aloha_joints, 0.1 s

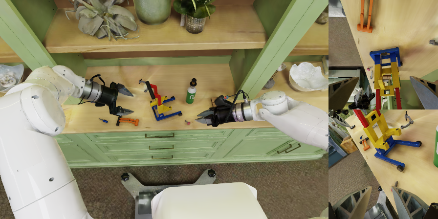R joints -10 -22 -17 -91 80 18 43, 442 -122 89, 19 80 -57, 79 -47 -40, 35. L joints -25 -69 97 -62 60 39 67, 515 181 133, 9 -72 -69, 100 8 5, 79. Camera 85 53 809, 50 -2 -87, -5 -100 0
[-0.440, -1.200, 1.684, -1.087, 1.051, 0.687, 1.169, 0.92, -0.175, -0.390, -0.291, -1.586, 1.403, 0.317, 0.750, 0.40]

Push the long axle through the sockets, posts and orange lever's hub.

[-0.398, -1.208, 1.713, -0.994, 1.097, 0.694, 1.218, 0.92, -0.215, -0.384, -0.223, -1.490, 1.247, 0.276, 0.890, 0.39]
